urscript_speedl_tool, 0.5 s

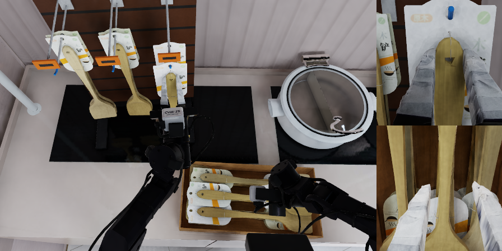R 229 906 171, -38 91 17, 7 -15 99, 41. L -40 551 365, -9 -40 91, 100 0 9, 25. Camera 1042, 0 91 42, 100 0 0

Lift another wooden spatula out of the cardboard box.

speedl(in_tool([-0.005, -0.003, 0.015, 0.00, 0.00, 0.00]), a=5) # right
rq_move(153) # right
speedl(in_tool([-0.005, 0.001, 0.002, 0.00, 0.01, 0.00]), a=5) # left
rq_move(202) # left
